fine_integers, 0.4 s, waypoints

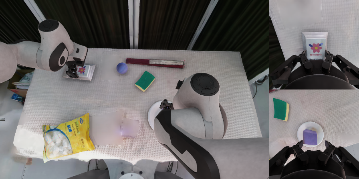R 360 -197 125, 0 0 -100, -35 -94 0, 85. L 605 283 43, 0 1 -100, -99 11 0, 67. Camera 193 -32 831, 36 2 -93, 3 -100 -1
35953,-19668,12476,30911,-5560,-42,8486,60458,28308,4279,-20907,23412,70,6683

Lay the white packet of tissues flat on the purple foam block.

31404,-34155,17523,30909,-5522,-56,8478,53243,14591,10485,-20926,23474,40,2699
